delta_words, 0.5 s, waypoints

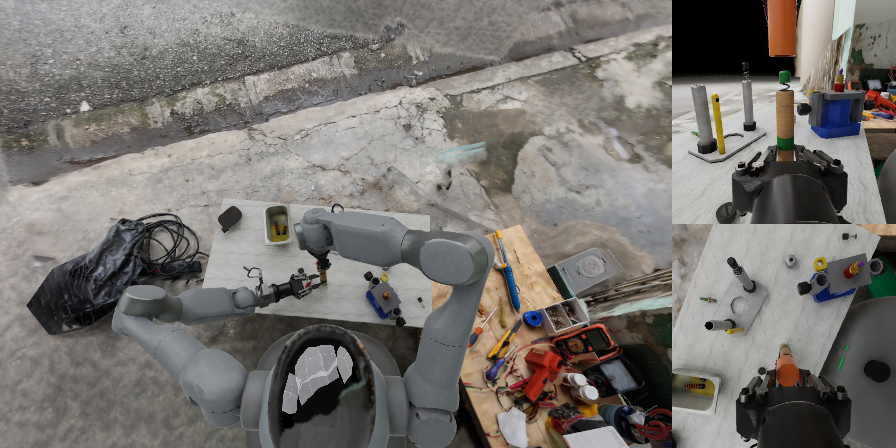R -32 1091 321, 1 100 -1, 32 -1 -95, 33. L -33 1268 316, 92 21 33, 34 -1 -94, 25. Camera 1553, 1 92 39, 100 -1 0

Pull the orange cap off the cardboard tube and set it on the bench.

R right 45 down 18 near 1 tipaway 0 close 33 L right 0 tipaway 0 close 25
